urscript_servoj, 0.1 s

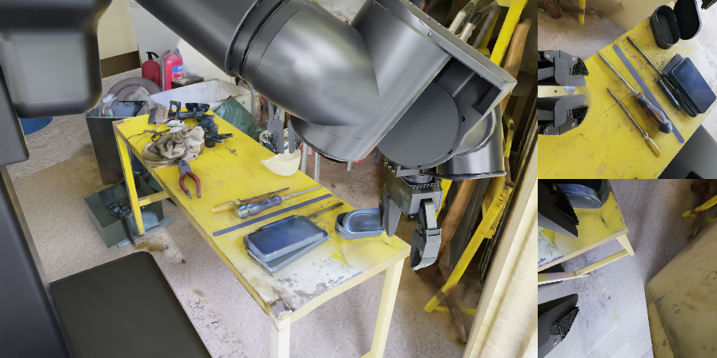R joints -44 -51 57 -74 -134 47 -63, 418 -327 49, 1 0 -100, -37 -93 0, 81. L joints -77 31 -105 -70 13 -8 -57, 452 75 87, -17 -35 -92, -77 63 -10, 12. Camera -86 -667 535, 47 72 -51, 84 -55 0
servoj([-0.7700, -0.8898, 1.0012, -1.2960, -2.3431, 0.8118, -1.1064]) # right
rq_move(4) # right
servoj([-1.3363, 0.5347, -1.8384, -1.2197, 0.2208, -0.1453, -1.0023]) # left
rq_move(216) # left

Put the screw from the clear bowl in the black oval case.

servoj([-0.7687, -0.8881, 1.0031, -1.2923, -2.3409, 0.8123, -1.1042]) # right
rq_move(1) # right
servoj([-1.3393, 0.4978, -1.8501, -1.1002, 0.1869, -0.2982, -1.0515]) # left
